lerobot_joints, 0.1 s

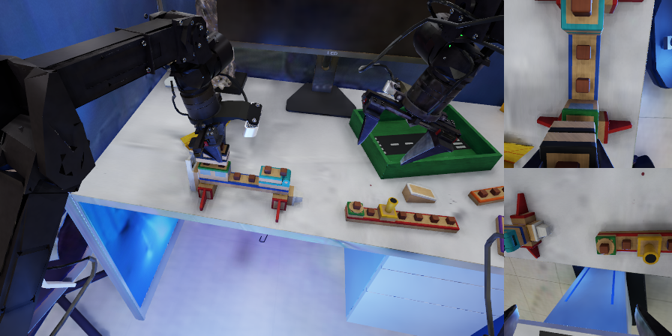R joints 1 105 102 -83 -17 16, 353 -232 178, 1 31 -95, -24 -92 -30, 85. L joints -26 133 128 -78 10 71, 411 60 114, -1 -24 -97, -99 15 -3, 31. Camera -57 8 536, 71 -2 -71, 0 -100 3
{"right_j1.pos": 0.9, "right_j2.pos": 105.5, "right_j3.pos": 101.9, "right_j4.pos": -82.7, "right_j5.pos": -17.5, "right_j6.pos": 16.3, "right_grip.pos": 96, "left_j1.pos": -25.5, "left_j2.pos": 132.9, "left_j3.pos": 128.3, "left_j4.pos": -78.1, "left_j5.pos": 10.3, "left_j6.pos": 71.5, "left_grip.pos": 36}

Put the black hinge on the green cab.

{"right_j1.pos": 0.9, "right_j2.pos": 105.5, "right_j3.pos": 101.9, "right_j4.pos": -82.7, "right_j5.pos": -17.5, "right_j6.pos": 16.3, "right_grip.pos": 98, "left_j1.pos": -25.4, "left_j2.pos": 132.1, "left_j3.pos": 127.5, "left_j4.pos": -78.1, "left_j5.pos": 11.5, "left_j6.pos": 72.0, "left_grip.pos": 0}
